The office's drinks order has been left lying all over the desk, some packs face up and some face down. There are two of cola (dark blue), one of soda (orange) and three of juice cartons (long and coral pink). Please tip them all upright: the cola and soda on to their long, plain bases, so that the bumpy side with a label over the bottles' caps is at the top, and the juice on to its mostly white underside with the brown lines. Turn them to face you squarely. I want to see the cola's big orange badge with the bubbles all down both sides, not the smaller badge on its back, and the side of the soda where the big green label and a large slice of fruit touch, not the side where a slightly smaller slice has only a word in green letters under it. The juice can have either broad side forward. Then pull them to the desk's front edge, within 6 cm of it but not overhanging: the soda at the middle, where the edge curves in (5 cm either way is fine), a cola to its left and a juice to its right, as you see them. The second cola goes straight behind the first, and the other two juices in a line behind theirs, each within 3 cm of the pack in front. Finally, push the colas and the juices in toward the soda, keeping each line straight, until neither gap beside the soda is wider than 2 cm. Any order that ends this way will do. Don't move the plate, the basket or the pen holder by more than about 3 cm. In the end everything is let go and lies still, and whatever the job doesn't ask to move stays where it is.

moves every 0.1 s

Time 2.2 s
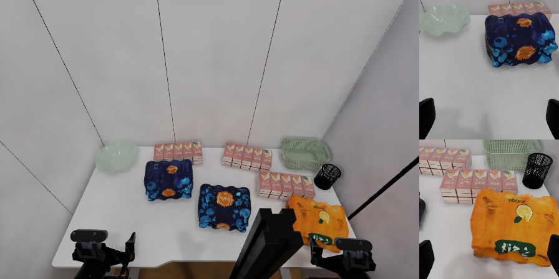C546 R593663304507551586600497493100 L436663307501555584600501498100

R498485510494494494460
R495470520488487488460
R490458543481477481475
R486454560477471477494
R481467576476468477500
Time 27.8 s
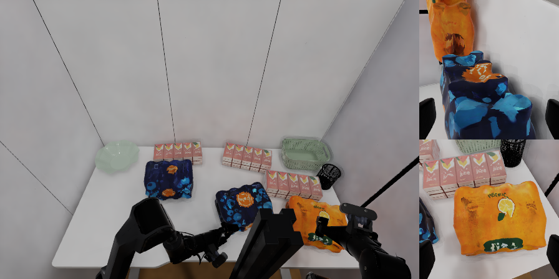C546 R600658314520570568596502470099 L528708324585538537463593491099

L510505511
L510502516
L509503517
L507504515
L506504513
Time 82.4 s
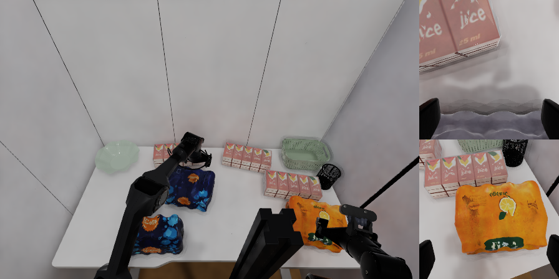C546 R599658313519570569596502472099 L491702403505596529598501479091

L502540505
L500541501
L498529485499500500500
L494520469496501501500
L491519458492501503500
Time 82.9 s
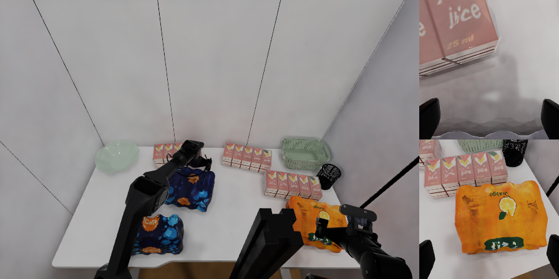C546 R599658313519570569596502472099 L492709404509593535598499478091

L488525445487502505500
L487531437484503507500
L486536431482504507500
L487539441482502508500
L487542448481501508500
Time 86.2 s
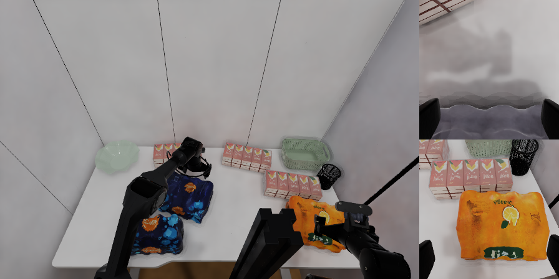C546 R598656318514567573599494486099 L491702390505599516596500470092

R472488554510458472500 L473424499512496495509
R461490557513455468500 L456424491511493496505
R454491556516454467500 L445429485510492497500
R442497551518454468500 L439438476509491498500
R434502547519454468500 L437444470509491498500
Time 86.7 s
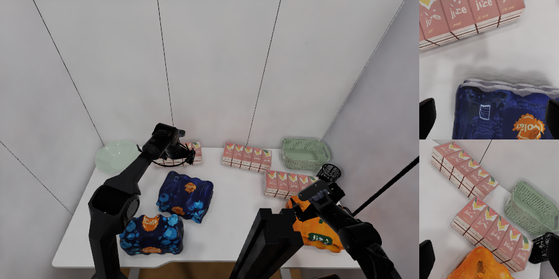C546 R580653341488552585577451541099 L471672385507595531598499481098

R424513539520455471500 L438450461509490498500
R420521532521455472500 L440454456510490498500
R417530518522457475500 L443460449511489499500
R417534507522458477500 L445464444512489500500
R418537491523459480500 L450472438512488500500
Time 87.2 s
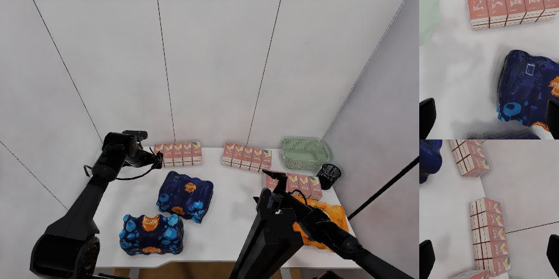C546 R546666352453542577517418555099 L445654364502590544600499497098

R421538480524460483500 L453478434513488501500
R426537467524462487500 L459488429513487502500
R429536459524462490500 L464495426514487503500
R430536459523465493500 L471508424514486504500
R430537463522467496500 L476518424515486505500
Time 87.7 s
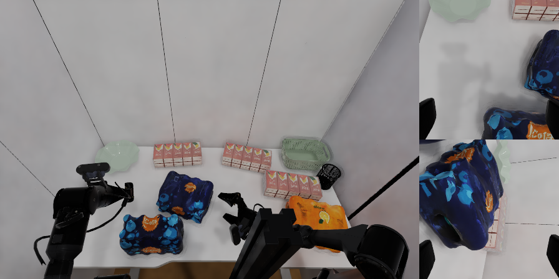C546 R517682340425535556478407529099 L430651334491582557599500515099

R433545481516476498500 L483522439513487505500
R436549499512483500500 L488522455511489505500
R457545508507491502500 L493513478507494504500
R478541507504496503500 L496505493504497503500
R492522503503498503500 L498499501503500502500
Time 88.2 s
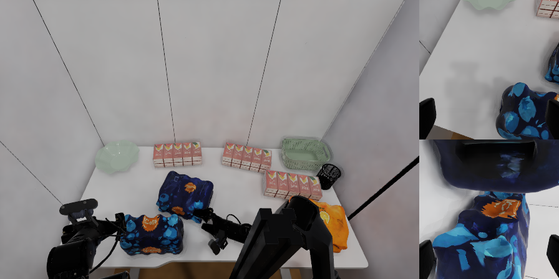C546 R495707337414533540469406510099 L425658315479574564596503529099

R497506502502499503500 L500498503
R498495502502500503500 L500498503
R499494501502500503500 L500498503
R500494501 L500498502
R500495501
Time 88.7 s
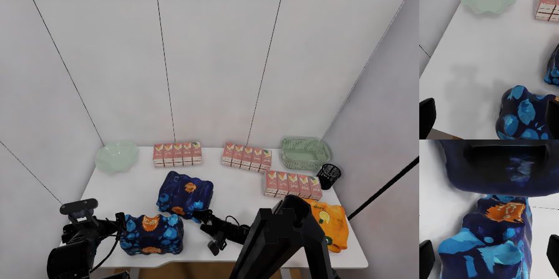C546 R494708337413530540470405508099 L425658316479572566596503528099

R500496501
R501498501
hold
hold
hold
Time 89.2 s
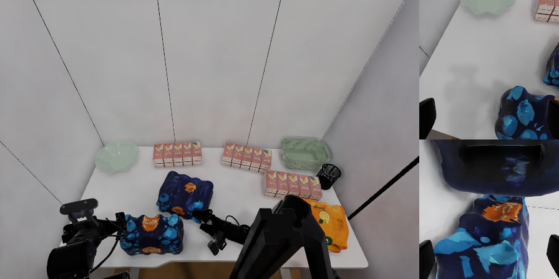C546 R494707337413529540472404507099 L425658316479572566596502528099

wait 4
R499504499
R497509499499500499500
R494509504
R490508511500501500500
R487504515
R487504516
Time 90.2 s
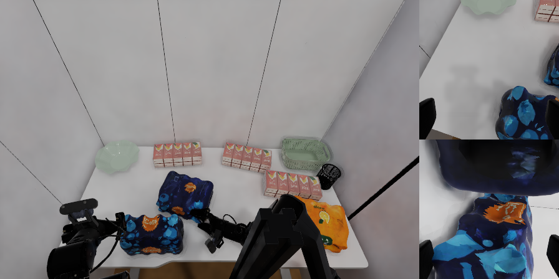C546 R491709340413529540472404507099 L425658316479572566596503528099

R490504515
R490501515
R493499511
R495497507
R495497506
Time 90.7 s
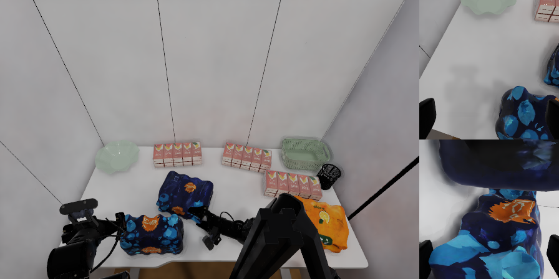C546 R489711343414531540470405509099 L425658316479572566596503528099

R495497506
R496497505501500501460
R496497505501500501460
R496494505501500502460
R496494505501501502460
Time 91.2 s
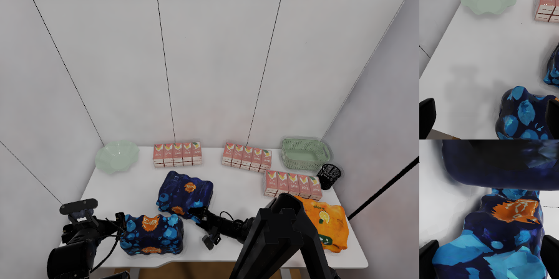C546 R489711343414532540470405510087 L425658316479572566596503528099

R497494504501501501460
R497495502502500501460
R498495502502500501460
R498486504502501504490
R497477506502501507490
R499472508498502507490
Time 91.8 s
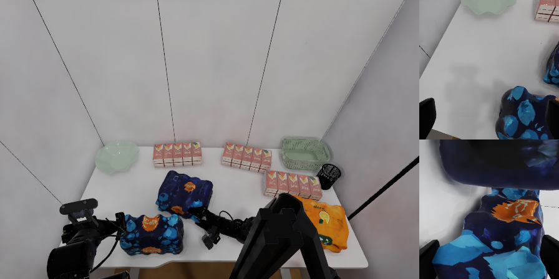C546 R489711344414532540470405511086 L425658316479572566596503528099

R500467510495503508490
R502462513491504509490
R502459515489504510490
R503457518485504512490
R505454522482505514490
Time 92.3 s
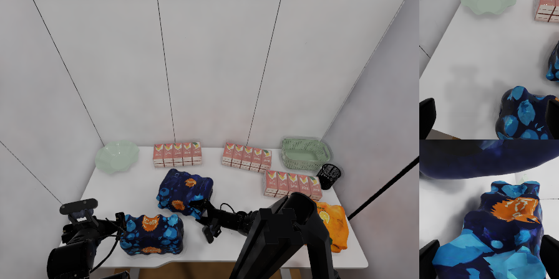C546 R490705347414536536473408527086 L425658316479572566596503528099

R507453526480506514490
R508453529478506514490
R508456530477505513490
R508460530477503513490
R508465528476501513490
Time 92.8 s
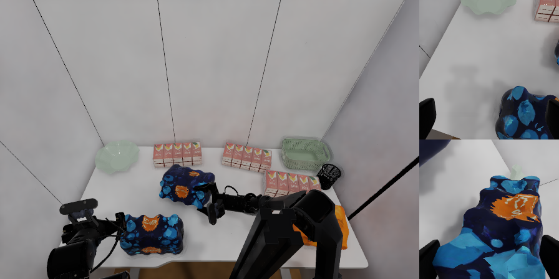C546 R492696356412537529484418556086 L425658316479572566596503528099

R509470527475499513490
R509473528475498513490
R510477528474498514490
R510480528474499513490
R510483528474500511490
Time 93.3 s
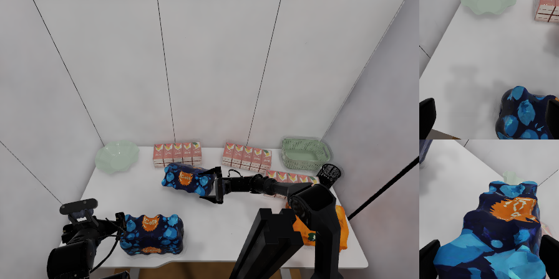C546 R495688367406531514492439579085 L425658316479572566596503528099

R510487529475501510490
R510489529476502509490
R510492528477502508490
R510495528477502507490
R510498526478502506490
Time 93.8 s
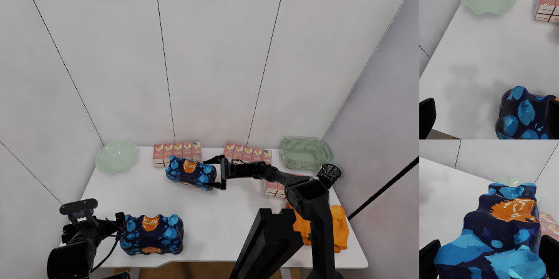C546 R499685379403523506498467594085 L425658316479572566596503528099

R509500525479502506490
R508502523480502503490
R508504522481502501490
R507506518484502497490
R506506515486502495490
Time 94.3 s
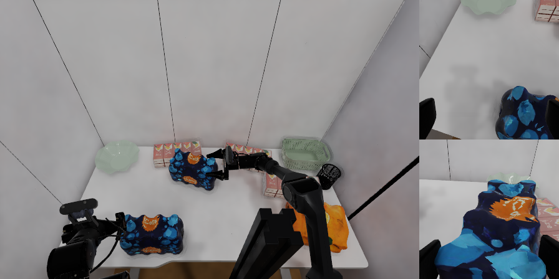C546 R502685388402520504502490600084 L425658316479572566596503528099

R503506508491501496516
R501505502496501497516
R500504498499500498513
R498506495
R498507495
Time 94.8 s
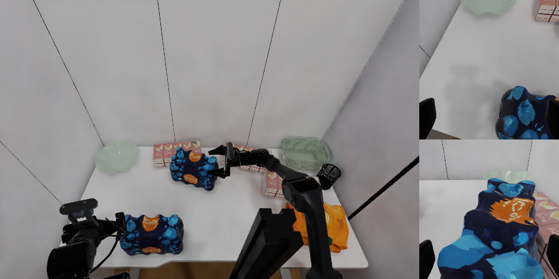C546 R504684392403522504503496600099 L425658316479572566596503528099

R498508496
R498507496
R499507498
R500506499
R500505500
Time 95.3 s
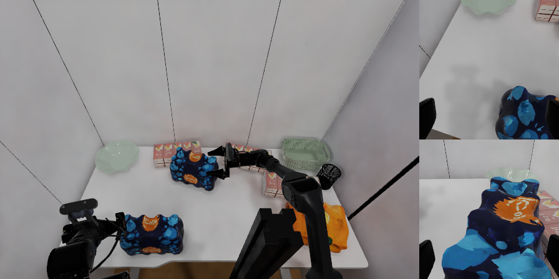C546 R503685391403523503503497600099 L425658316479572566596503528099

R500504500
R500503500
hold
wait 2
R500481499 L504488516500497492500
R501461499 L507476531500494485500
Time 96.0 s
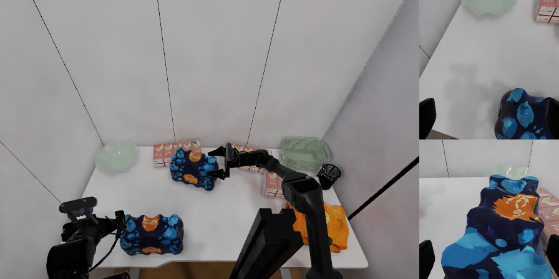C546 R503685391403524504503497600099 L425657317479573566596502529099

R507435504503506502500 L515467554499490476500
R514415510508511504500 L522464568498488469500
R526409523513521506500 L528472577495485468500
R537414533515527508500 L532480579493485469500
R550422539515533509500 L541492579491485470500
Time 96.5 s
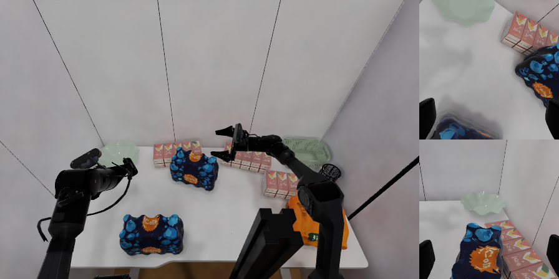C546 R510652396405518526524485596099 L434644348499580560582466547099

R558426540516536509500 L545500577490485472500
R565430533515537508500 L551511573489485474500
R571432527514537507500 L555516569488485475500
R578437518512537506500 L559525563487485477500
R583441512510537505500 L562531558486486479500
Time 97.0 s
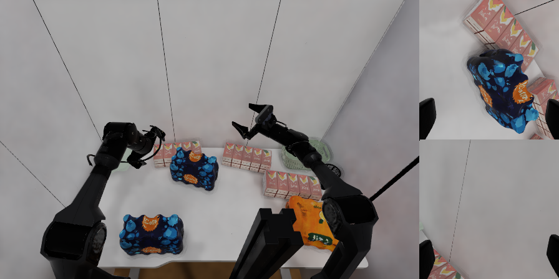C546 R537626407430501571568472568099 L456650379516586548555452568099

R587448501507538505500 L564538550485486481500
R589454493505538505500 L566543544484486483500
R591463482502537505500 L566550535484486485500
R592470475499536505500 L565555529483487486500
R589482464496535505500 L546552517485491491500
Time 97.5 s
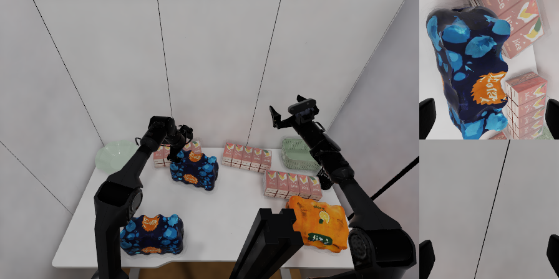C546 R572609401475495597594475523099 L482671396526591533531460586099

R587490457494534505500 L529546508487495496500
R580501447491532505500 L512527501492498499500
R575509441489531507500 L505511500496499499500
R564520434486528508500 L503501499
R556528430484525509500 L502498499
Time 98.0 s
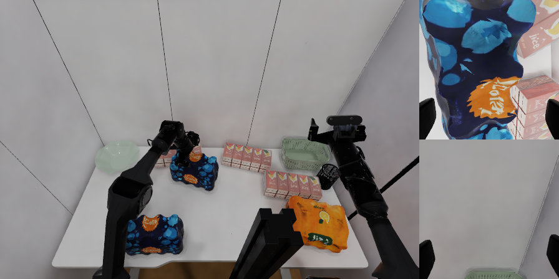C546 R603612377518510598597483483099 L487680398526593527528467590099

R543538427482521509500 L502499498
R533544426480518510500 L502500498
R520549426479514511500 L501500498
R510553426479511512500 L501500499
R497556428479506513500
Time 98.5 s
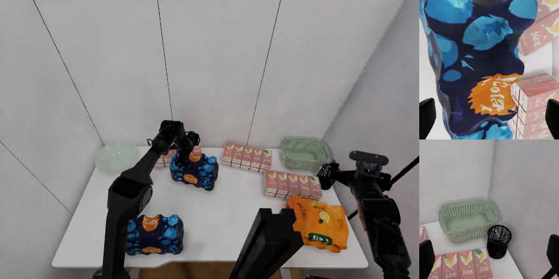C546 R613631345535541584593491465099 L487680397527593526527467590099

R488558430480503513500
R477558434480499513500
R471558436481497514500
R472547449484495512500
R474537461488495510500
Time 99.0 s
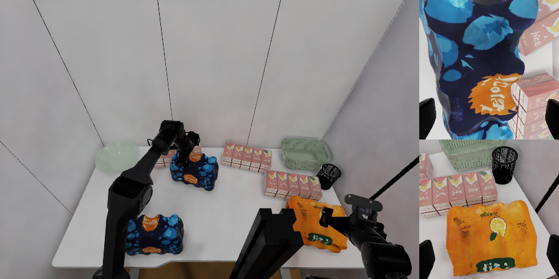C546 R604653319526565571595498468099 L487680397527593525527467590099

R483519479494497506500
R491507492497498502500
R496500499
R498498501
R499498502
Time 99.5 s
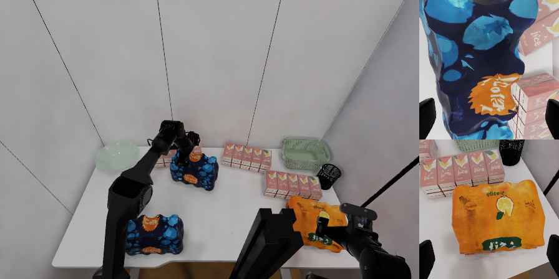C546 R600658314520571568595501470099 L487680397527593525527467590099

R499497502
R499497502
R500498501
R500498501
R501498501
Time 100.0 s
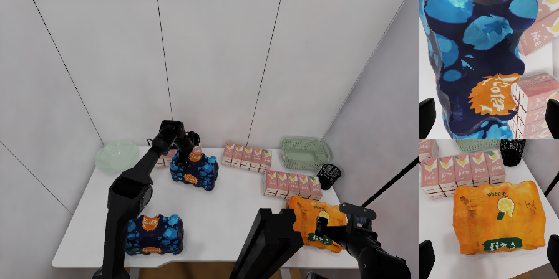C546 R600658314520571568596501471099 L487680397527593525527467590099

hold
hold
hold
L501509500499500501500
L501518501497501502500
L502525501495501502500
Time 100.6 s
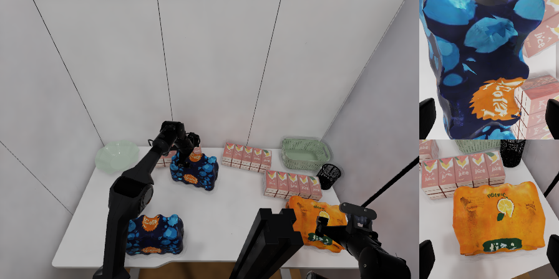C546 R600658314520570568596501471099 L487683397526594523528470591099

L503528501495501502500
L503522499496501502500
L503517499497501501500
L503517499497501501500
L503517499498501501500
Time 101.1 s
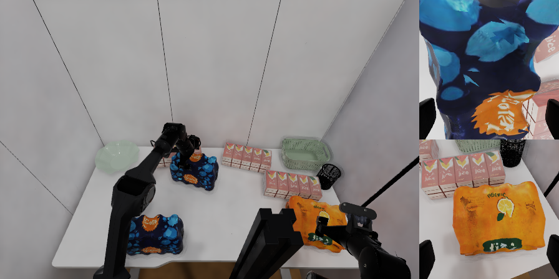C546 R600658314520571568596501471099 L487686397525595521528472592099

L503517499
L503516499
L503516499498501501460
L503516499498501501460
L503514503500501501460
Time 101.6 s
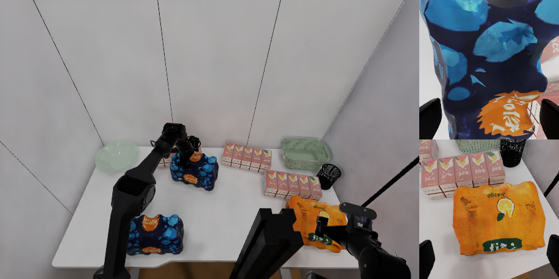C546 R600658314520571568596501471099 L487687396525595519528474592088

L504513503500501501460
L504511503500501500460
L504509503501501500460
L497509496499499501490
L491510489497497502490
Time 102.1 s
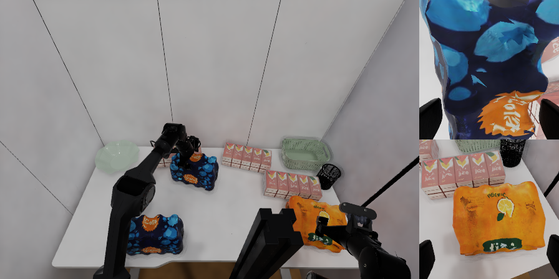C546 R600658314520571568596501471099 L487687396525595520528473592087

L482510479495494503490
L474511469493491504490
L474511469492491504490
L468513461490491504460
L463514453490492505460
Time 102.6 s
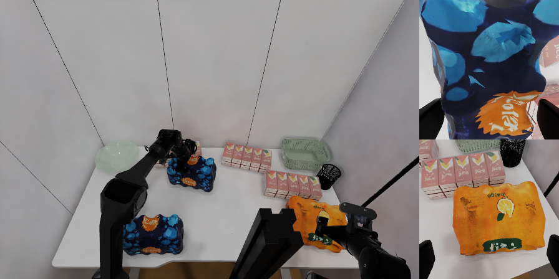C546 R600658314520571568596501471099 L483686391525593526519469593083

L464514455490493505460
L461515453489492505460
L460516451489492505490
L464516455489493505490
L462516453489493505490
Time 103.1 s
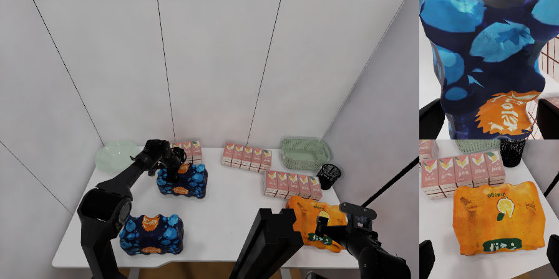C546 R600658314520571568596501471099 L474686379523593528509470595082

L460517450489493505490
L464516454490494504490
L463517451489495504490
L463518449489496504490
L466517452489497504490
